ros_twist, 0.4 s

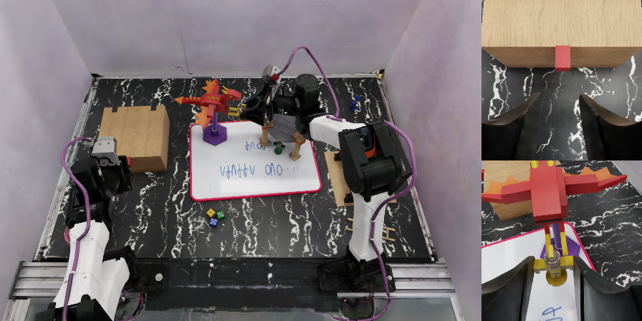R 457 -7 177, 23 97 -9, 97 -24 -7, 40. L 267 348 122, 86 5 -50, 6 -100 0, 41. Camera -168 12 930, 51 -1 -86, 0 -100 1

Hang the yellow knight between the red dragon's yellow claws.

right_twist: {linear: {x: 0.003, y: 0.019, z: 0.004}, angular: {x: 0.00, y: 0.00, z: 0.00}}
right_gripper: {position: 0.000}
left_twist: {linear: {x: 0.000, y: 0.000, z: 0.000}, angular: {x: 0.00, y: 0.00, z: 0.00}}
left_gripper: {position: 0.042}
